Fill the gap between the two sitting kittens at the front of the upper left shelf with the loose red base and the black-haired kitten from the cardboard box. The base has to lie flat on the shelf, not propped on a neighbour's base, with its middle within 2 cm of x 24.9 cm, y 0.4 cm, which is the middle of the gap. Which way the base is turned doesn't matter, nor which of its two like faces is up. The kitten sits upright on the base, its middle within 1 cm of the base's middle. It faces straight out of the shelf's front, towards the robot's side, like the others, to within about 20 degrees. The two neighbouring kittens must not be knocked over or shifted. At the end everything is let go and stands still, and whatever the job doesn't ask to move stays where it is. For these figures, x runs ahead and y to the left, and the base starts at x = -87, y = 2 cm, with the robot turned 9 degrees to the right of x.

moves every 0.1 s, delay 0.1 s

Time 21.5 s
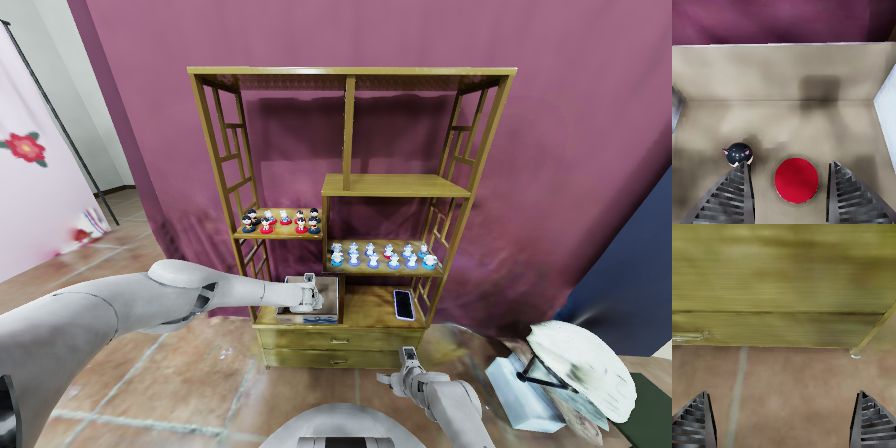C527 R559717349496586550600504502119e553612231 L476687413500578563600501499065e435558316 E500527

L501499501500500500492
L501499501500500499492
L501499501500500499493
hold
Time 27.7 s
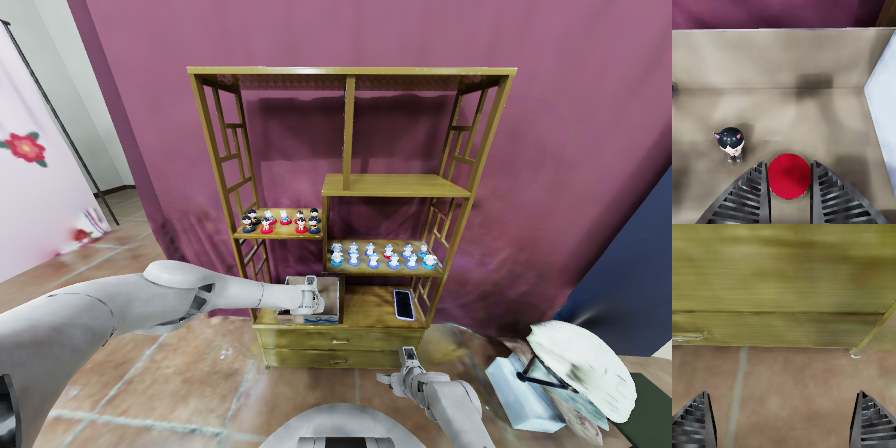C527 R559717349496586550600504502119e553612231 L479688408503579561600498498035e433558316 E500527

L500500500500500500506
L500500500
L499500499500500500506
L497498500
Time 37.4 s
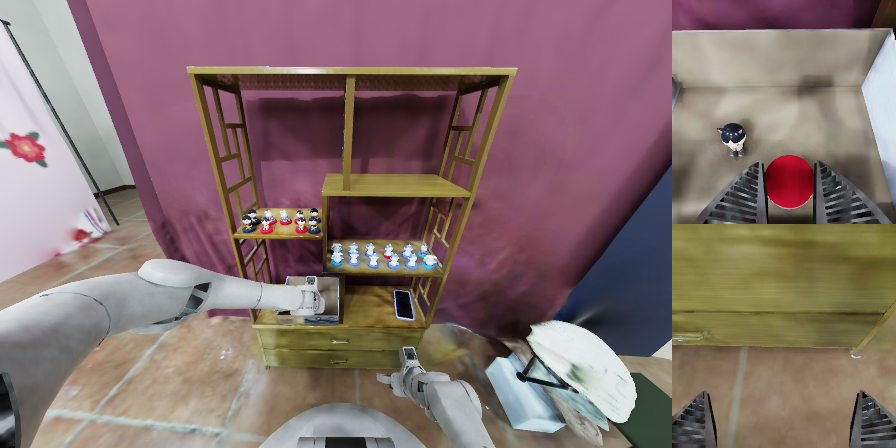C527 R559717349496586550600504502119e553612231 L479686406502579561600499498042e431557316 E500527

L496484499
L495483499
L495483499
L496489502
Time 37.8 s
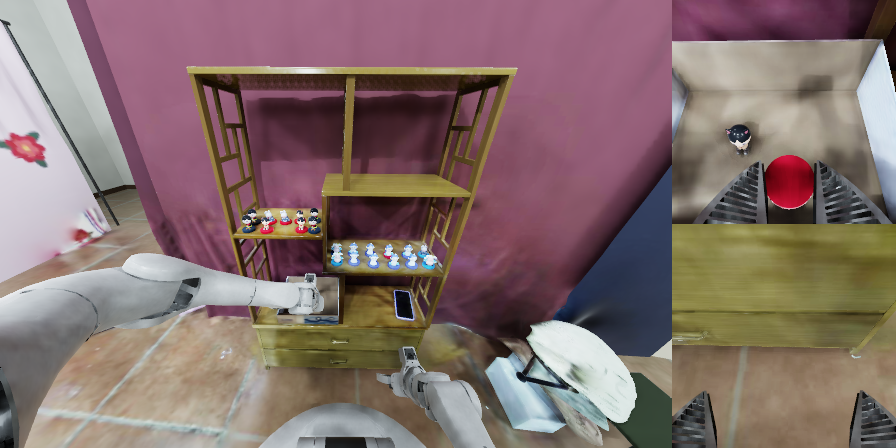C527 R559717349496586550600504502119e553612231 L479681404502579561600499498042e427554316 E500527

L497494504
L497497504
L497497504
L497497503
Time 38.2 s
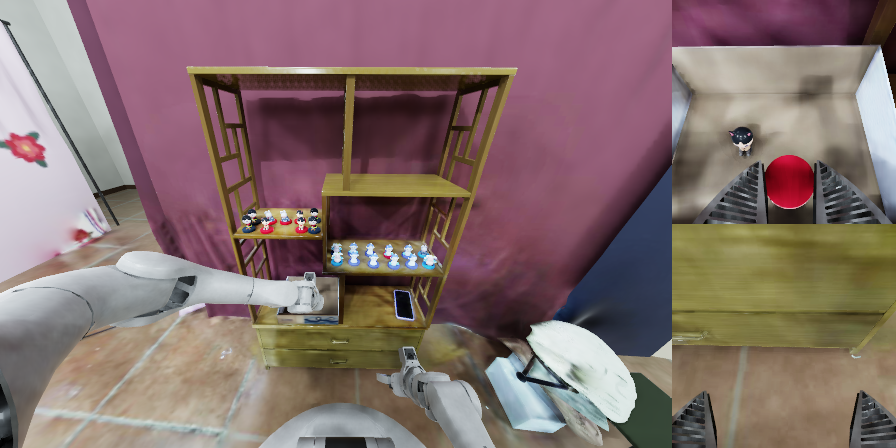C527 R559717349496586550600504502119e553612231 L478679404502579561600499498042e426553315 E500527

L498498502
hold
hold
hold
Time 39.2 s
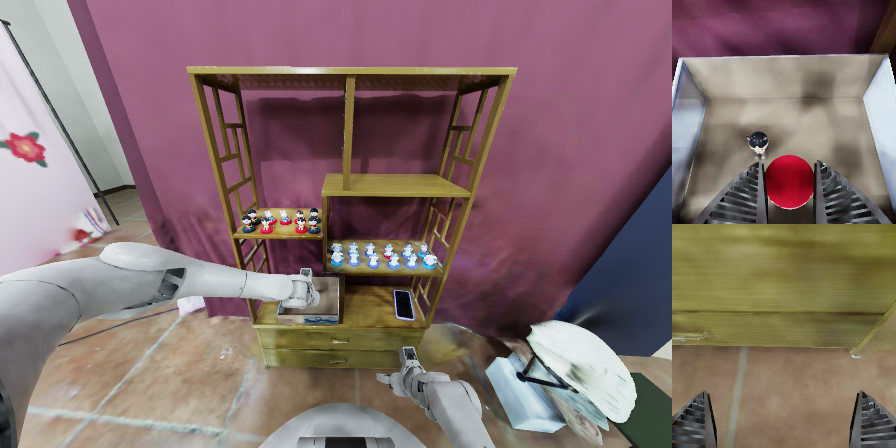C527 R559717349496586550600504502119e553612231 L473673403500580560600501498042e421546314 E500527

L467446480496502503500e462451484
L468440472496502502500e460448476
L476437463496503500500e459449468
L485435457496503499500e460454460
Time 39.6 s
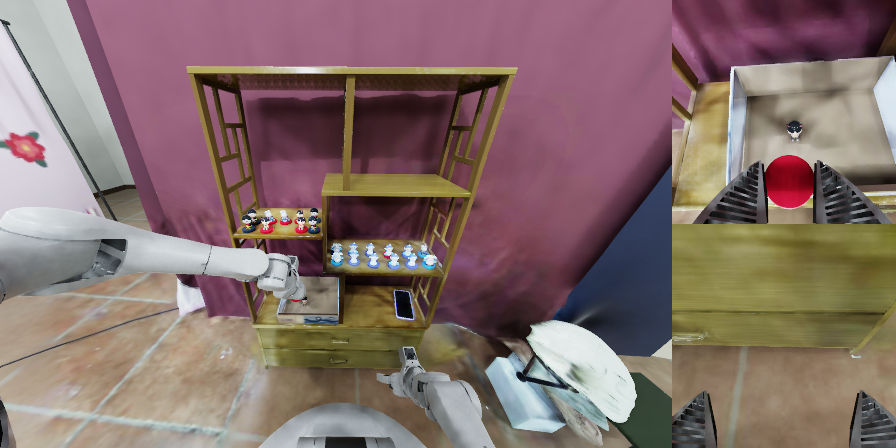C527 R559717349496587550600504502119e553612231 L461654391499584554600504495042e407529307 E500527

L494437451496504498500e463461455
L504442447497506496500e466469452
L512447448498507495500e471477453
L518452453499507495500e477486457
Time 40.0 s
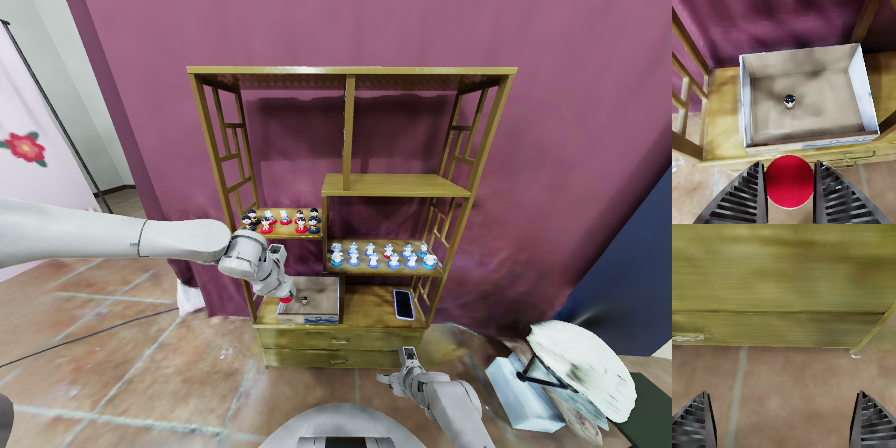C527 R559717349496587550600504502119e553612231 L460633369506588548599500488042e393515291 E500527

L519460459500506496500e482492464
L516471468501505497500e487497473
L511482481501504498500e493499483
L505492493e497500493
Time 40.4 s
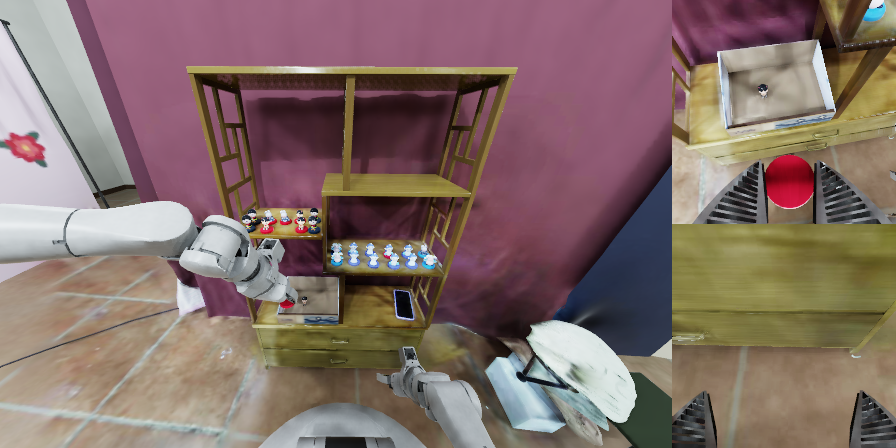C527 R559717349496587550600504502119e553612231 L466619354514587547598495480042e386511278 E500527

L501498498
hold
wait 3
L502499501e502497503
L504492506e505489506
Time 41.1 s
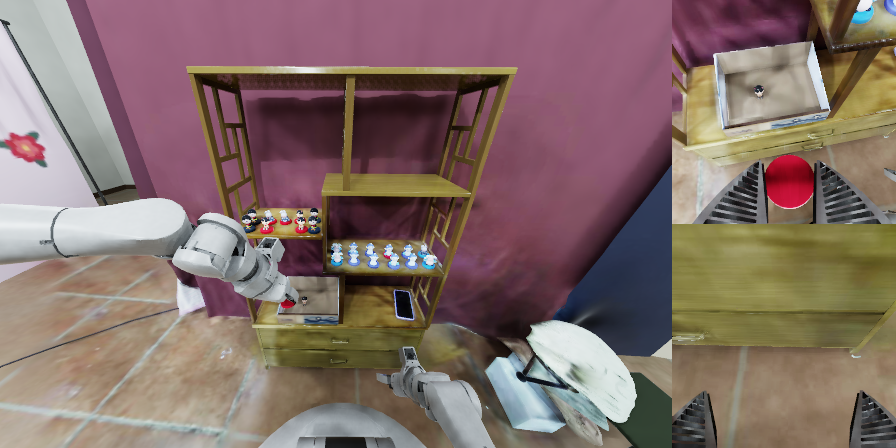C527 R559717349496587550600504502119e553612231 L467618353515587547598495479042e386510277 E500527

L506483514e510477508
L505472523502499500500e515465508
L501461531504498500500e520454504
L495451538506496501500e524447498
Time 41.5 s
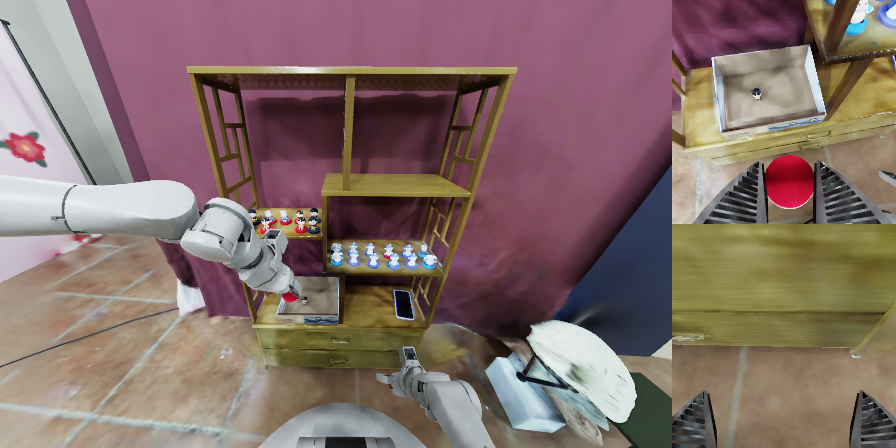C527 R559717349496587550600504502119e553612231 L469612356514588545598494480042e390501279 E500527

L487441544508493502500e527444491
L480437545509492503500e529445484
L476434543510491503500e528449478
L475436538511491502500e525457475
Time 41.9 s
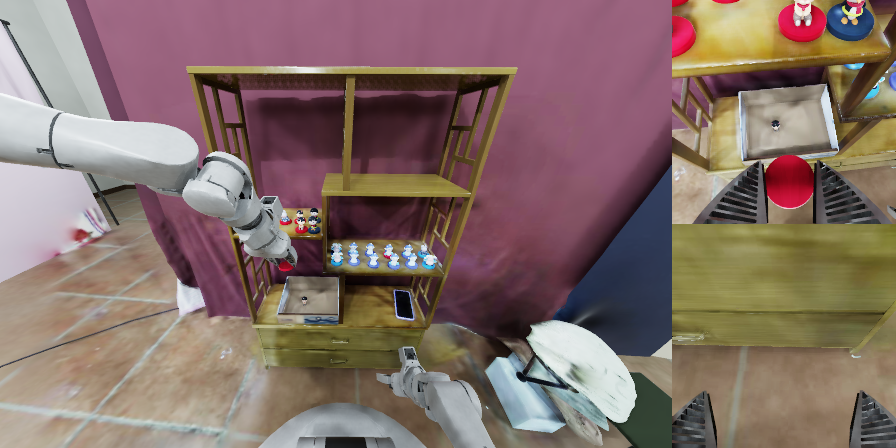C527 R559717349496587550600504502119e553612231 L463593370508585552599498489042e399482276 E500527

L478445531510492501500e520468477
L486461521507495500500e513480484
L494480511504498500500e506491493
L498493505
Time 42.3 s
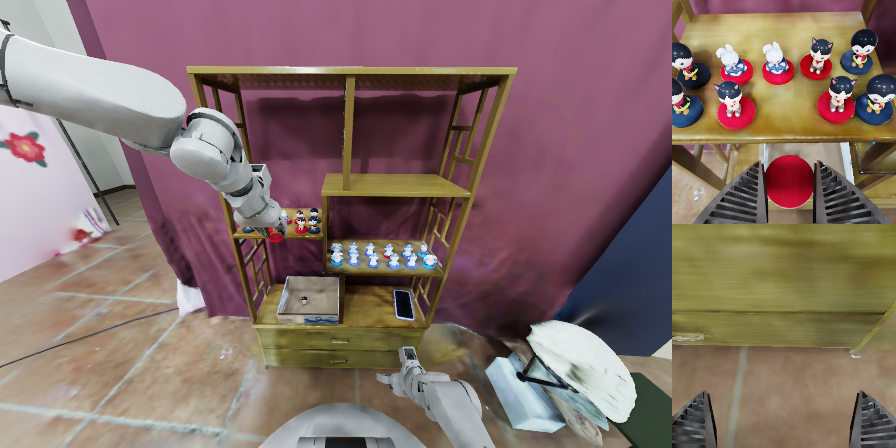C527 R559717349496587550600504502119e553612231 L456576379502579561600499498042e406471268 E500527

L500498503
L500499502
L500499502
L500499502
L500499502
L500499502
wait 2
L500499507504499500500
L500499514508499500500
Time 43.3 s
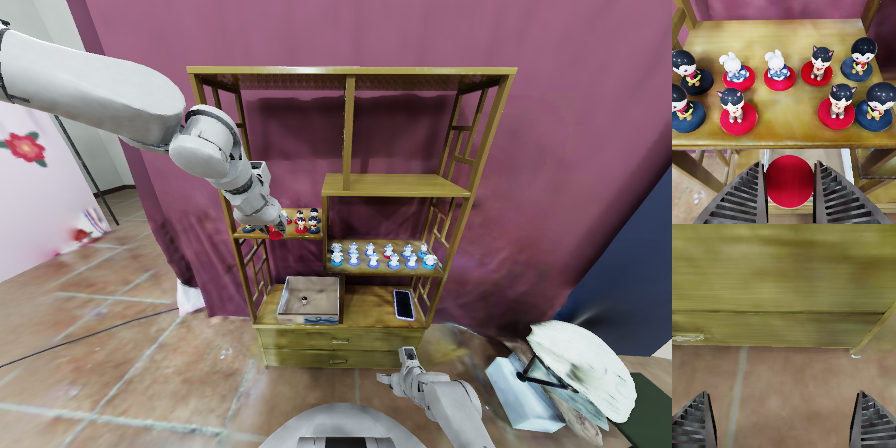C527 R559717349496587550600504502119e553612231 L456575380502578563600499498042e407470268 E500527

L501503509506500500500
L501505508506500500500
L500504511508500500500
L501505512509500500500
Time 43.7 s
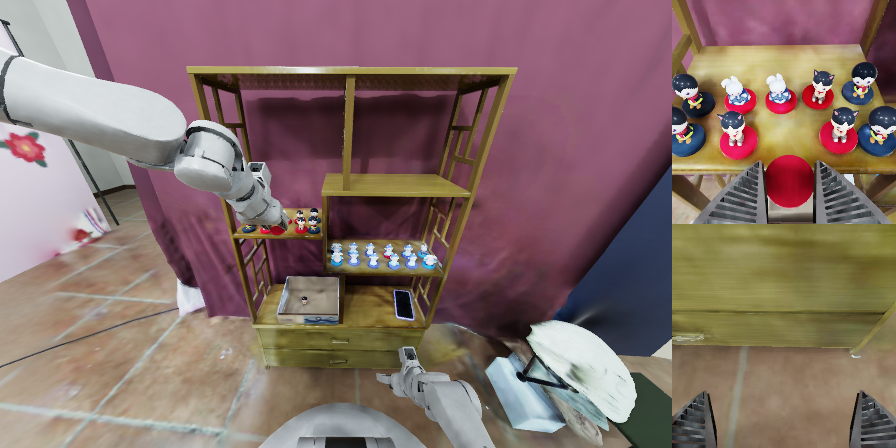C527 R559717349496587550600504502119e553612231 L456574385501572570600500499042e405472269 E500527

L501505510507500500500
L501506510506500500500
L501506512507500500500
L501507512507500499500
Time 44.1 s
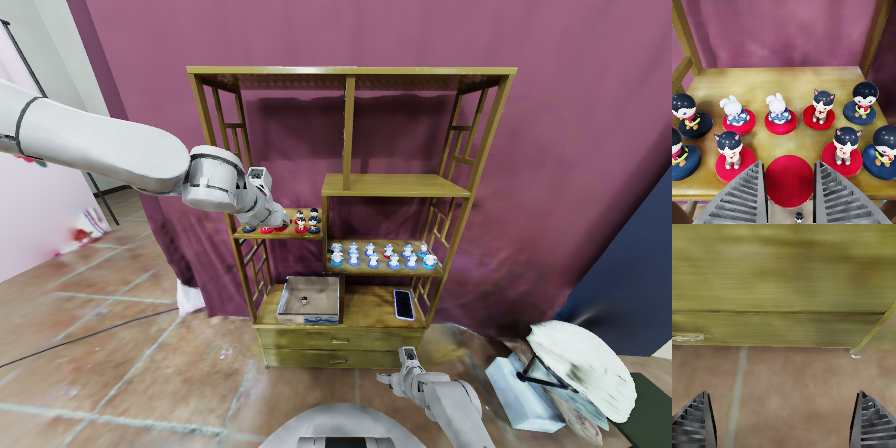C527 R559717349496587550600504502119e553612231 L456574391501561579600500498042e404475273 E500527

L500508511507500499500e494517517
L500507506504500500500e494513511
L500510505502499500500
L501508510504500500500
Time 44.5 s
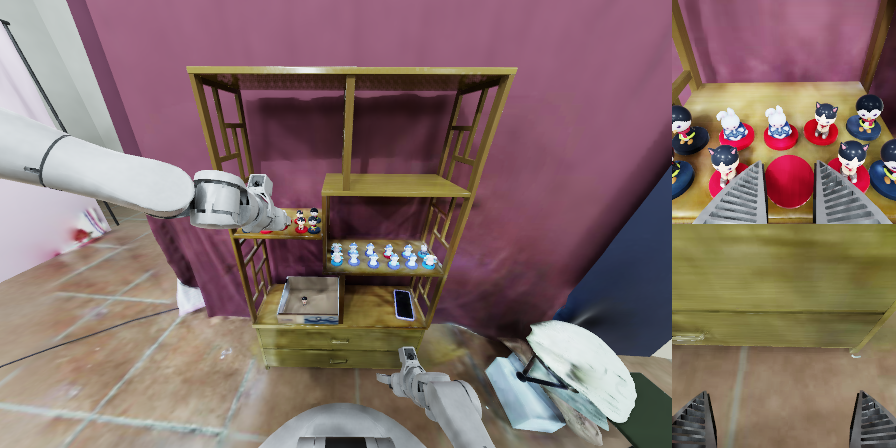C527 R559717349496587550600504502119e553612231 L457575396502554584600499498042e403480278 E500527

L500507508
L498509506
L499508507
L500508506
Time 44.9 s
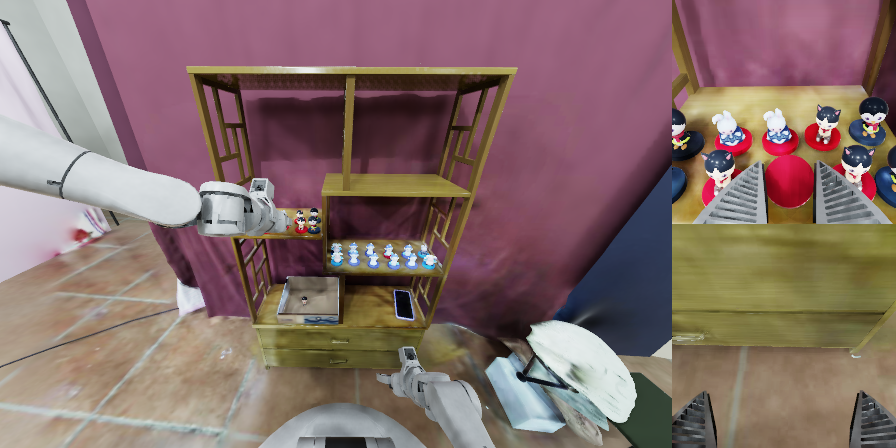C527 R559717349496587550600504502119e553612231 L457577399502551586600499498042e403482282 E500527

L501507503
L501504501e496507503
L500502501e496506501
L498504499499499500514
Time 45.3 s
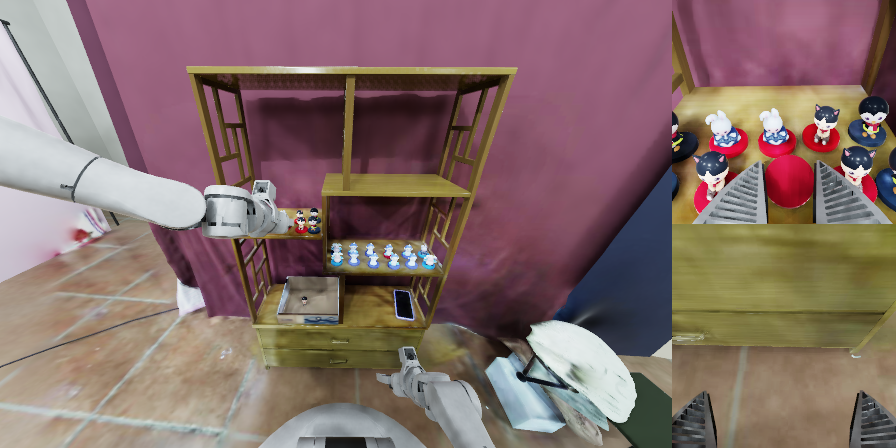C527 R559717349496587550600504502119e553612231 L457579400502551586600499498042e404483283 E500527

L498503500499499500509
L499502499499500500505
L499502499
hold
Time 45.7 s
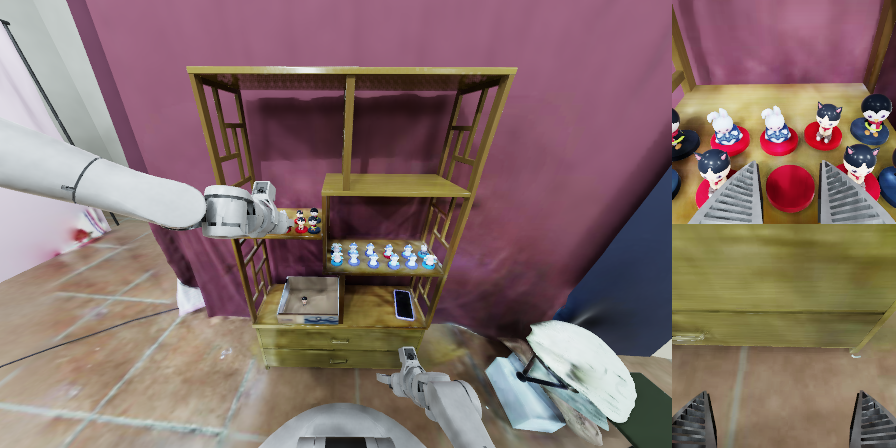C527 R559717349496587550600504502119e553612231 L457579400502551586600499498051e403484283 E500527

hold
L500497496
L500493492
L501493488497500500500
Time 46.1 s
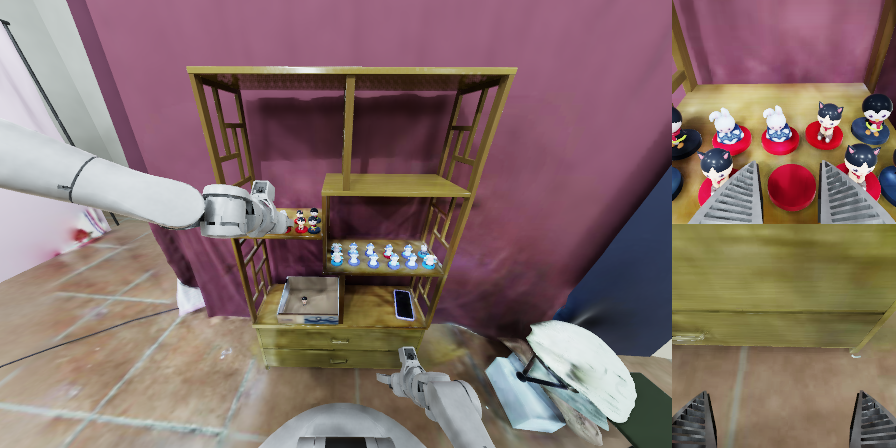C527 R559717349496587550600504502119e553612231 L457579399502552586600499498051e402483282 E500527

L500494486494500500500
L501494489495500500500
L502494491495500500500
L501497491493500500500
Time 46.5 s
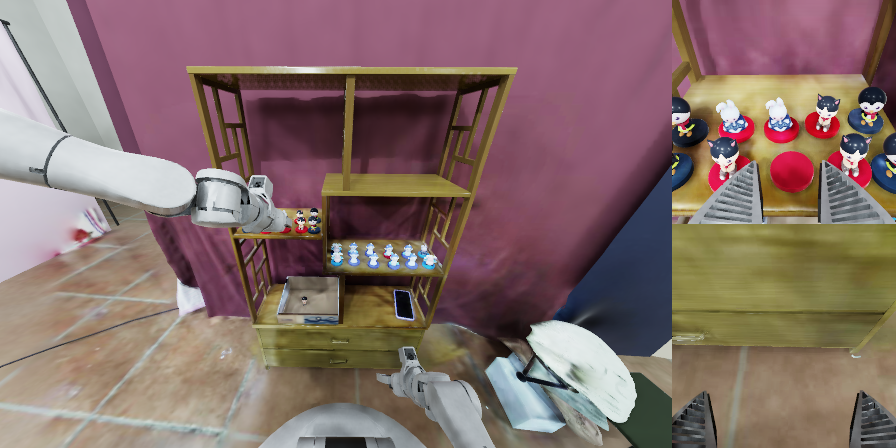C527 R559717349496587550600504502119e553612231 L456577395502557582600499499051e402481278 E500527

L500497492493501501500
L500496493494501501500
L500497494496500501500
L500497495496500500500
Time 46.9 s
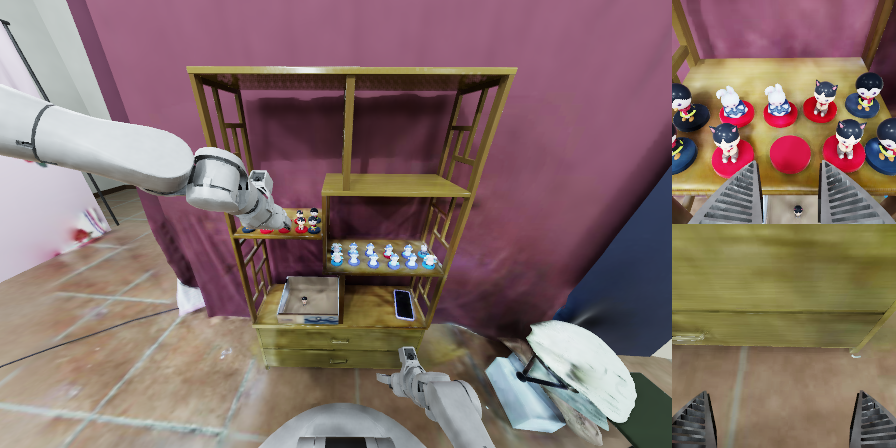C527 R559717349496587550600504502119e553612231 L457577391502565576600499499051e402477274 E500527

L499499495495500500500
L500497496496500500500
L500498496497500501500
L500498496497501501500
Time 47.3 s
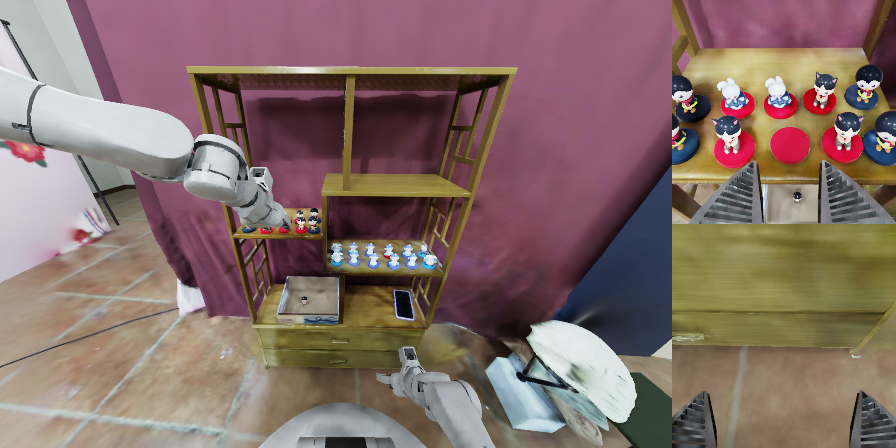C527 R559717349496587550600504502119e553612231 L457577388501570571600499499051e403476273 E500527

L499499496497500500500
L500498497497500500500
L500498497497500500500e508492498
L500499498e508492498
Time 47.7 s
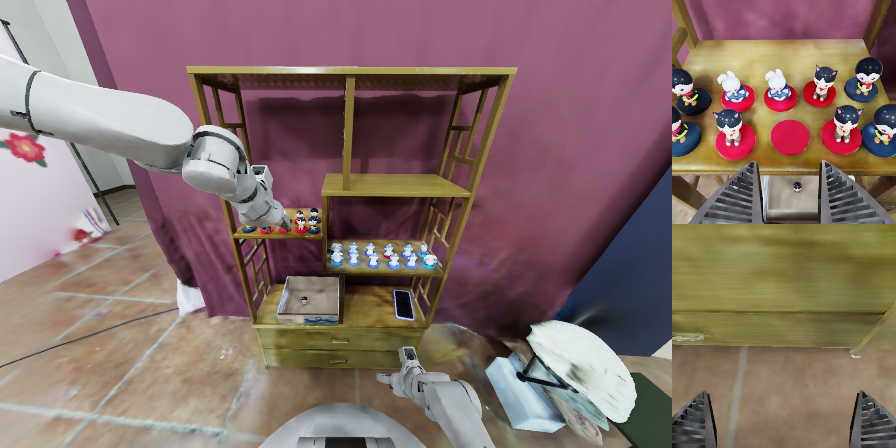C527 R559717349496587550600504502119e553612231 L456577387501573569600499499051e404474272 E500527

L500498499499500501500
L500499499498500500500
L500499499
L500499498498501500500
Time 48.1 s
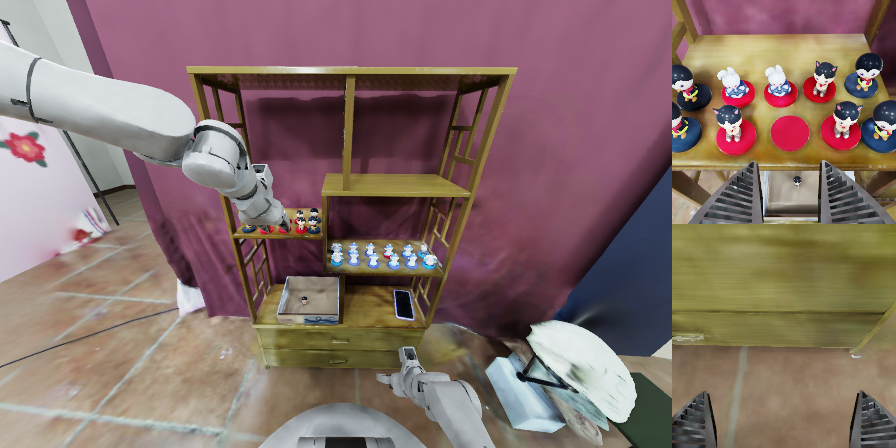C527 R559717349496587550600504502119e553612231 L456577385501575566600499499051e407472272 E500527

L501499497
L500498498498500500500
L500499498
L500498499498500501500
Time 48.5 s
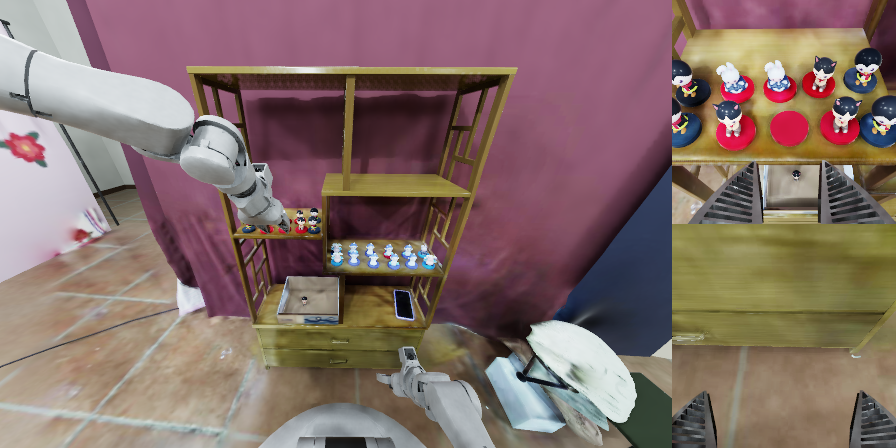C527 R559717349496587550600504502119e553612231 L456577384502577564600499499051e407471271 E500527

L500499498
L499500498498500500500
L498501497
hold
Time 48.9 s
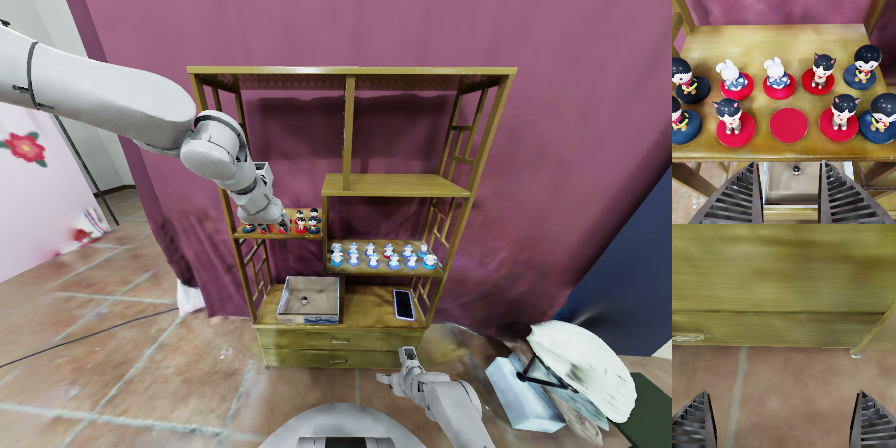C527 R559717349496587550600504502119e553612231 L457576383501578562600499499051e408471271 E500527

hold
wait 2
L502511495498501501500e498504505
L506538480494505503500e490517515
L510567462491509506500e479534525
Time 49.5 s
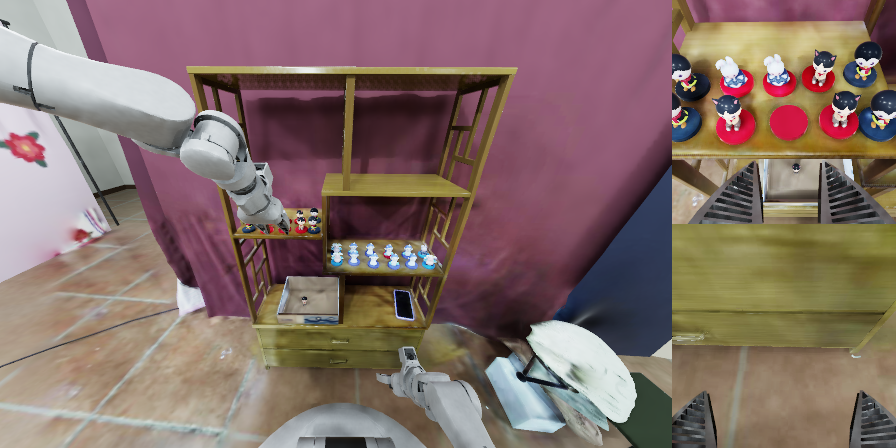C527 R559717349496587550600504502119e553612231 L457579382502579561600500497051e406473272 E500527

L513582449490511506500e472548528
L513578445491510505500e472554524
L511562451493508503500e476549516
L507541466495505502500e484534509
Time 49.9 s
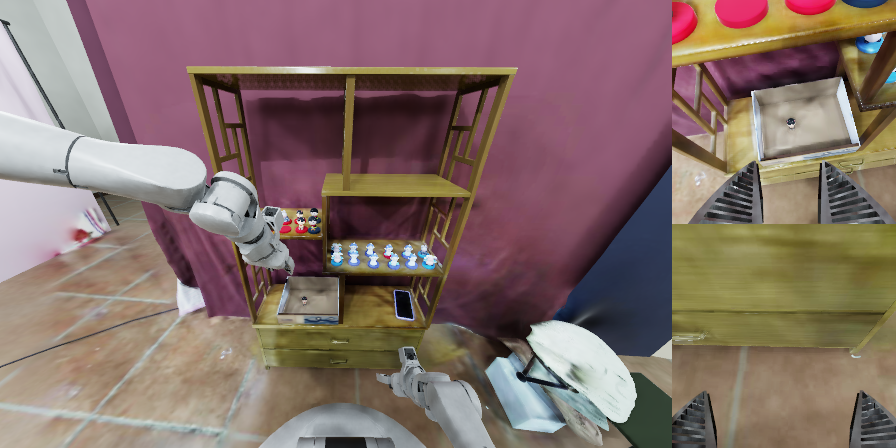C527 R559717349496587550600504502119e553612231 L461605365502585553598507484051e398488280 E500527

L503519484497502501500e493516504
L500507495
L500502499
hold
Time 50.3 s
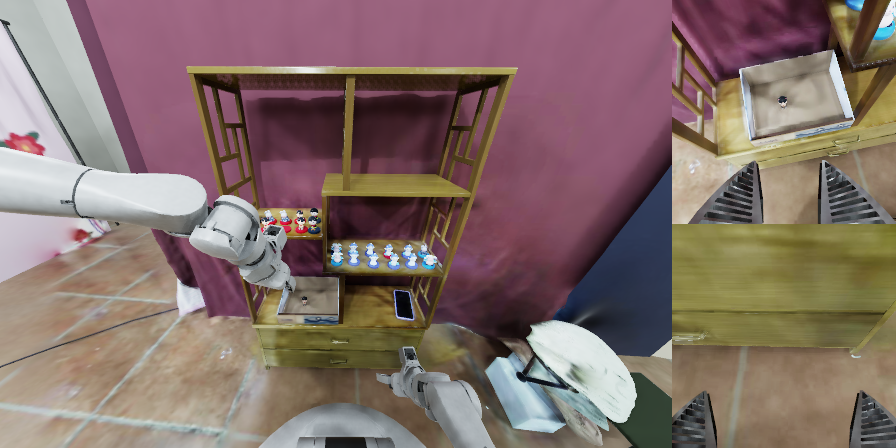C527 R559717349496587550600504502119e553612231 L462612359503587549598507481051e395495283 E500527

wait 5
L499503503e500502501
L495514510499497499500e504503509
L490530520497493498500e512504521
L485545530496490498500e520508533
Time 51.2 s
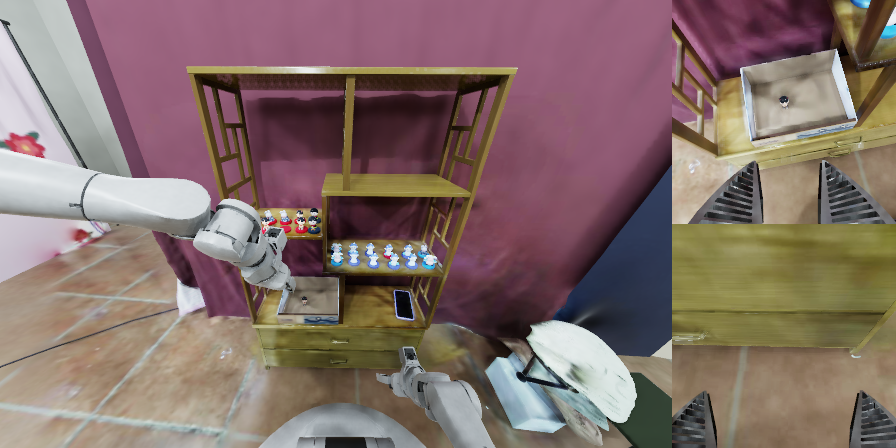C527 R559717349496587550600504502119e553612231 L461616361502587549598507483051e396496286 E500527

L482557537496489499500e528514542
L481567542497489499500e534522548
L483573546499490500500e539531550
L488576548502492500500e543540548
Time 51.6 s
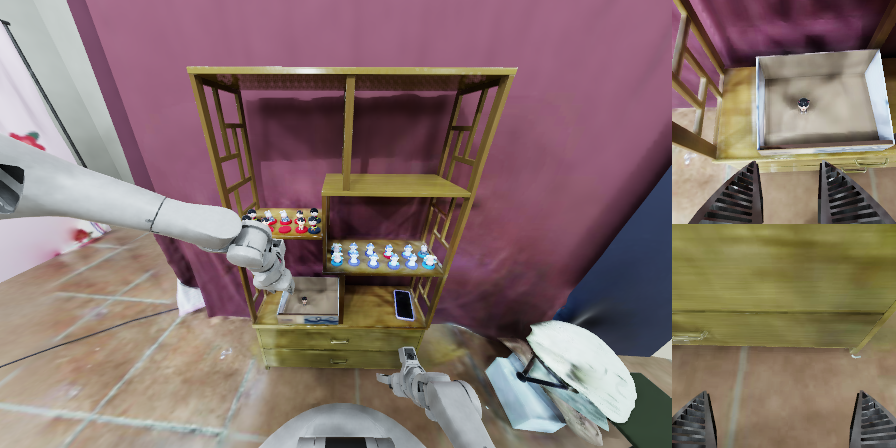C527 R559717349496586550600504502119e553612231 L455637378498588547600504497051e407503301 E500527

L496575547504495499500e546547543
L504570544506498499500e546552536
L514562540508501499500e545553528
L522553533508503498500e542552520
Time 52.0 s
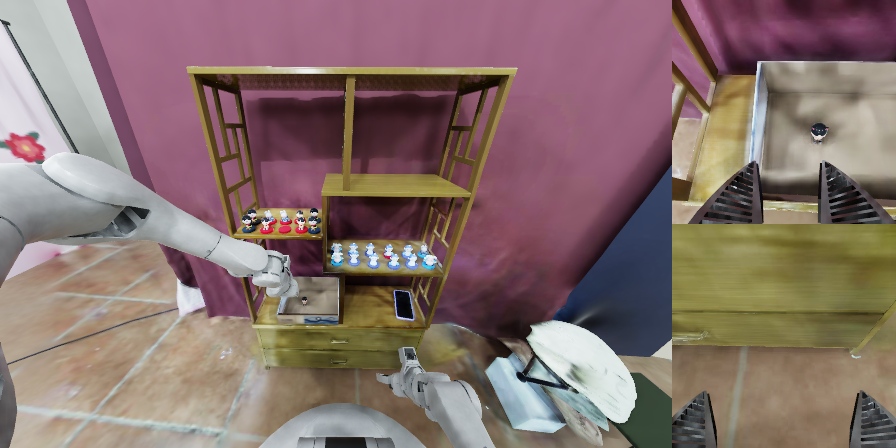C527 R559717349496586550600504502119e553612231 L455663398496584554600503503051e424519316 E500527

L526543526507504498500e536545512
L524531518505503498500e527535507
L516520508503502499500e517522503
L507509503e507510501
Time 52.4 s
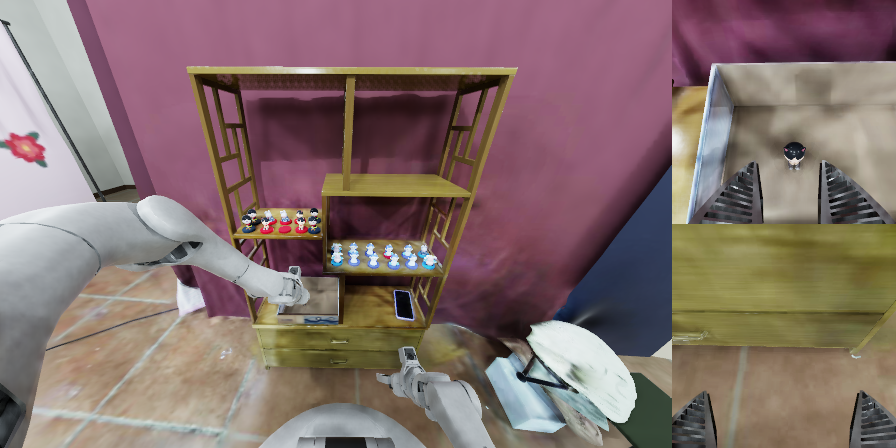C527 R559717349496586550600504502119e553612231 L464677408501579561600500499051e436535321 E500527

L501503501
L499500502
L499499502
L499500502
hold
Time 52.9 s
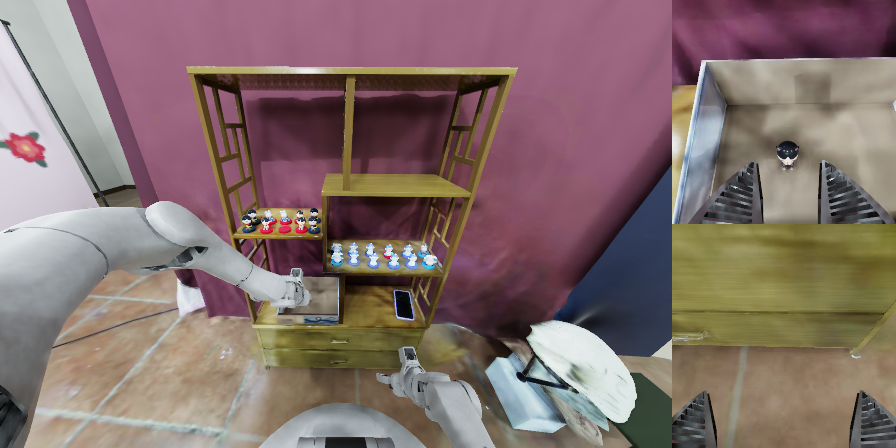C527 R559717349496586550600504502119e553612231 L465678408501579562600500498051e438537321 E500527

hold
hold
hold
L500505503500500500495
L500510507500500500495
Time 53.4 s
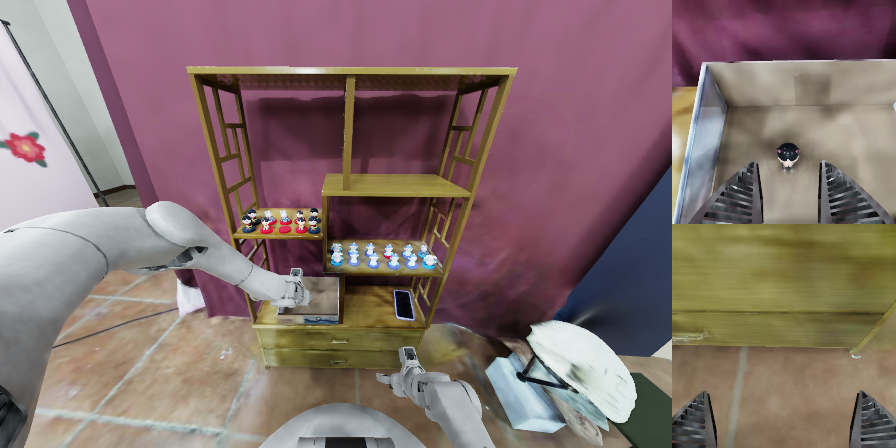C527 R559717349496586550600504502119e553612231 L465678409501578562600500498050e438537321 E500527

L500513508
L500510504
L500510504
L500512506
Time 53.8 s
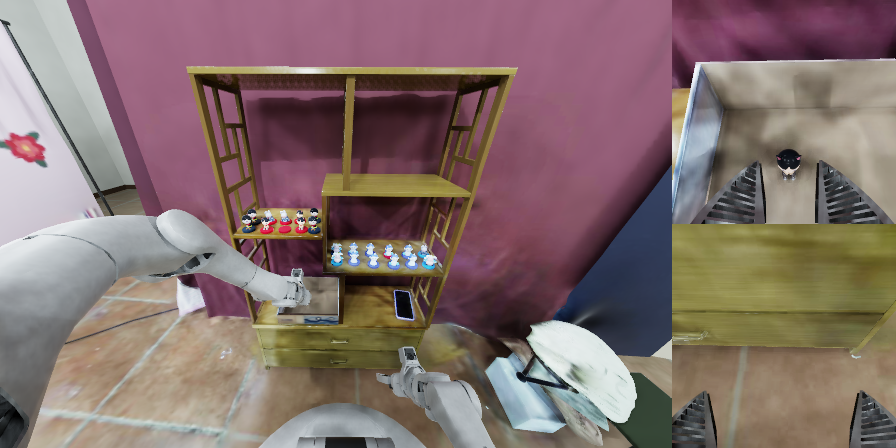C527 R559717349496586550600504502119e553612231 L465682412501578562600500498046e441541321 E500527

L500514507
L500514506
L501514507
L501514507
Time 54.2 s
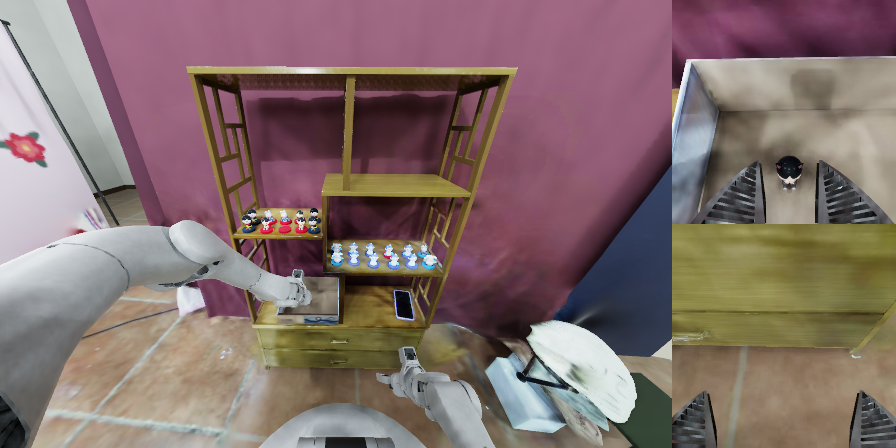C527 R559717349496586550600504502119e553612231 L465686416501578562600500498046e444546321 E500527

L501511504
L500511502
L500511503
L500510502
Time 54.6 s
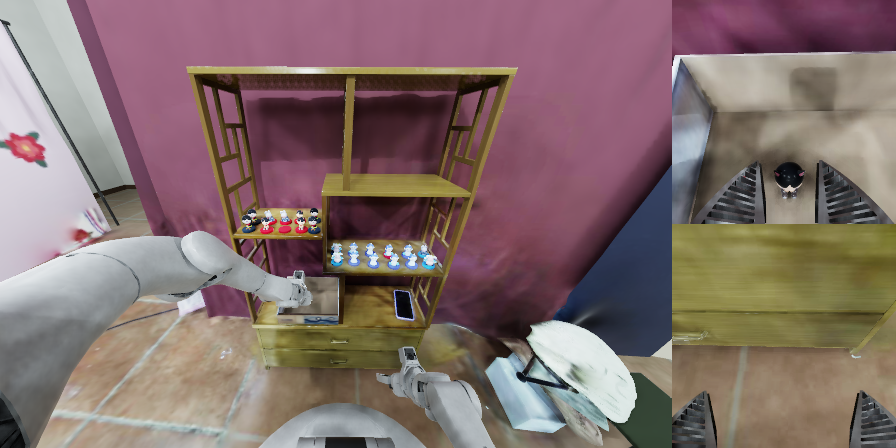C527 R559717349496587550600504502119e553612231 L465690418501578562600500498046e447551320 E500527

L501508501
L501505500
L500503499
L500502499
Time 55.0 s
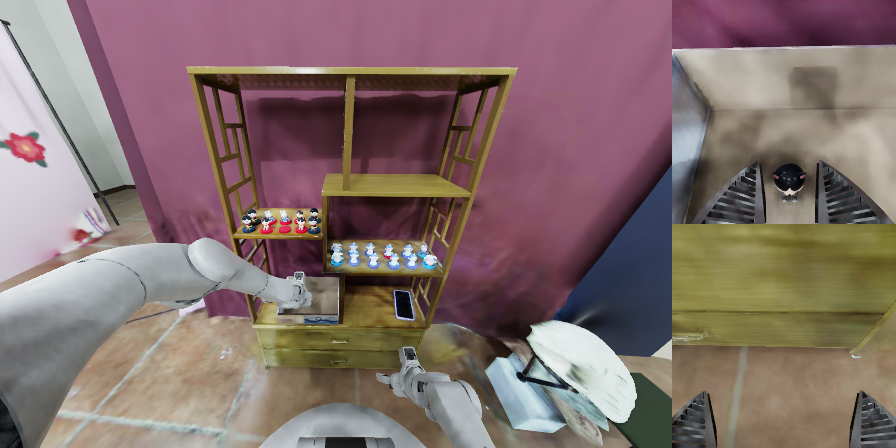C527 R559717349496587550600504502119e553612231 L465692419501578562600500498046e449554319 E500527

hold
L500501499499499499495
L500501499499499499495
L499501500500500500494
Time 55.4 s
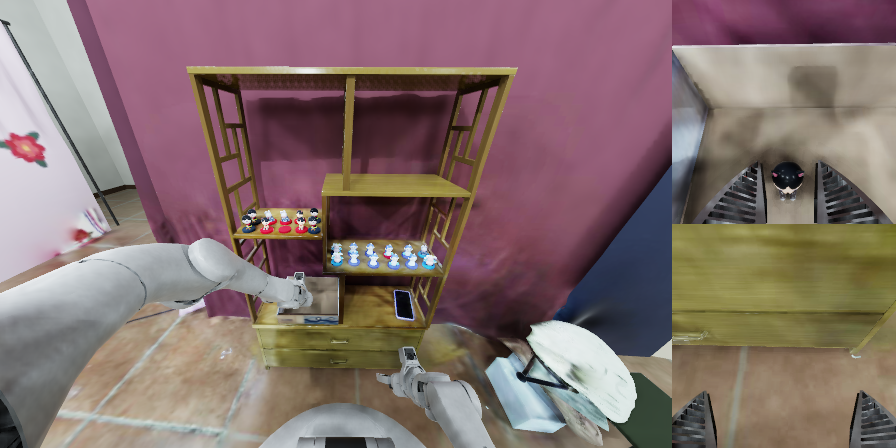C527 R559717349496587550600504502119e553612231 L465692419501579562600499498043e449554319 E500527

L499500500500500500494
L499500500500500500494
L500500500500500500494
L501501500500500500494
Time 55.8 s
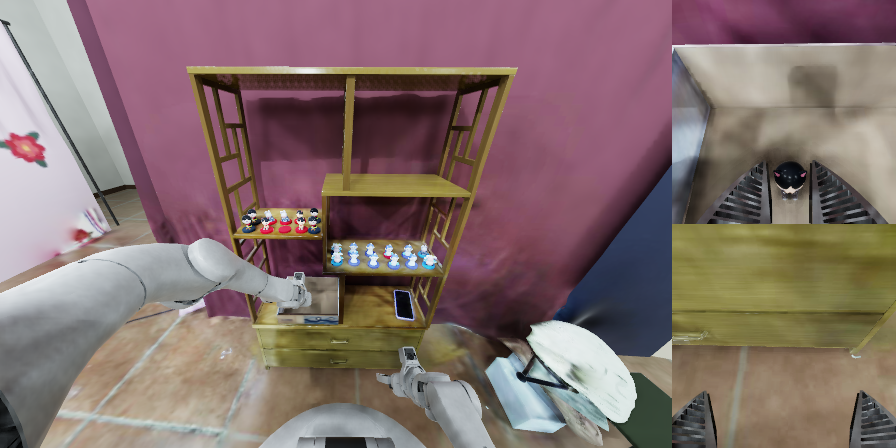C527 R559717349496587550600504502119e553612231 L465692419501579562600499499034e449554319 E500527

L501501500500500500494
L501500500500500500494
L500500500500500500494
L500500500500500500494
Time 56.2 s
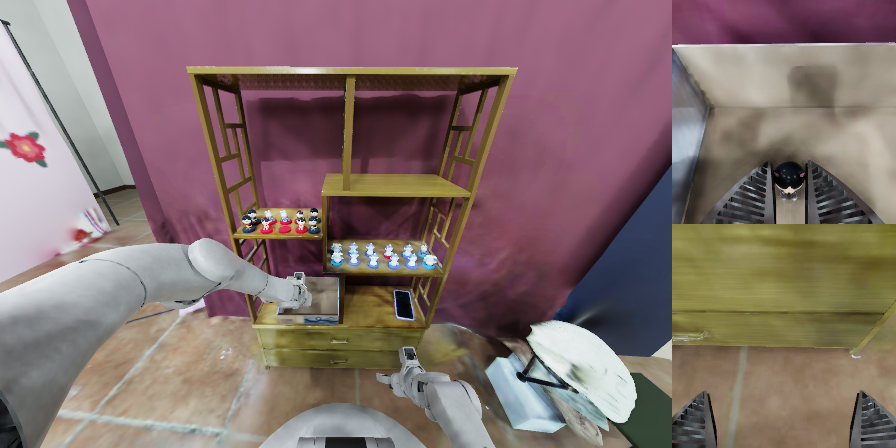C527 R559717349496587550600504502119e553612231 L465692419501579562600499499027e449554319 E500527

L500501500500500500495
L500501500500500500507
L500495497
L500490494
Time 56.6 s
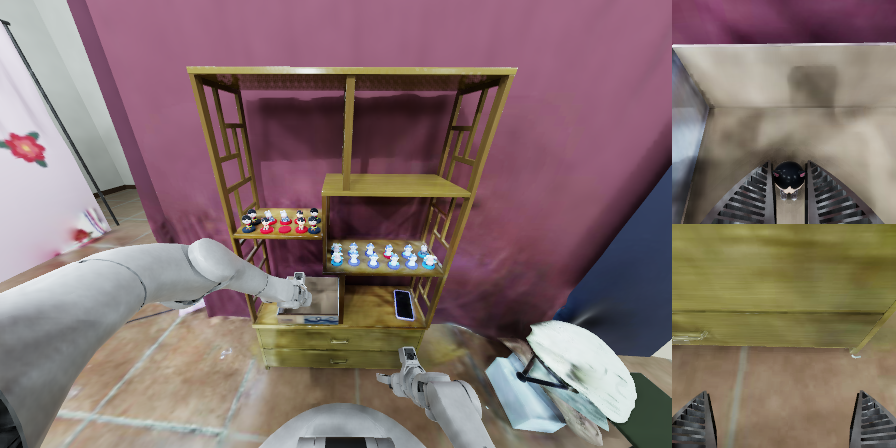C527 R559717349496587550600504502119e553612231 L465692418502579561600499499027e449553320 E500527

L498490497
L498489498
L498488495
L499487494
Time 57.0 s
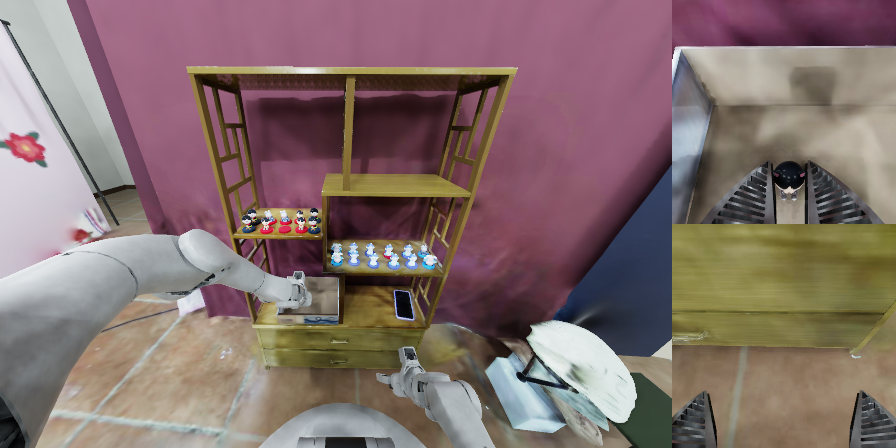C527 R559717349496587550600504502119e553612231 L465689416502579561600499499027e446549321 E500527

L499487495
L499487494
L498486493
L498486493
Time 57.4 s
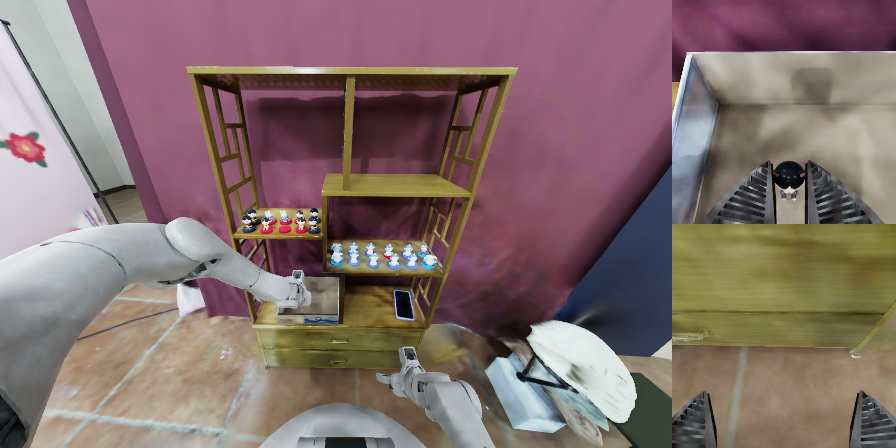C527 R559717349496587550600504502119e553612231 L465685412502579561600499499027e442544321 E500527

L499490496
L499490496
L499488493
L499489494
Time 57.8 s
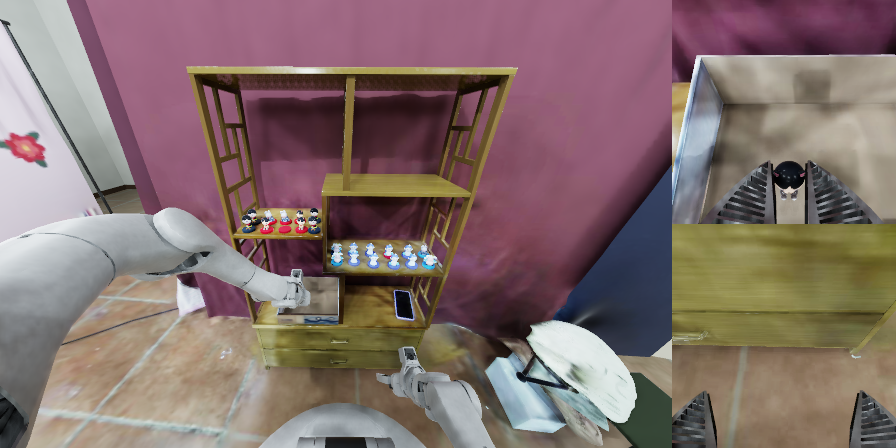C527 R559717349496587550600504502119e553612231 L465681409502579561600499499027e439540321 E500527

L499493499
L499497501
L499499501
hold
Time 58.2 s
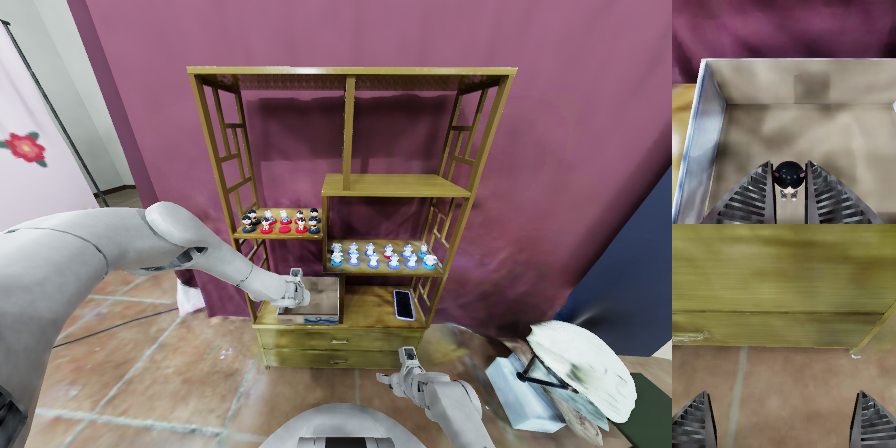C527 R559717349496587550600504502119e553612231 L465679408502579561600499499027e438537321 E500527

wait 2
L496497499e497496500
L489491493497499501500e490487499
L482482484493497501500e479475496
L478470475491496501500e469463492
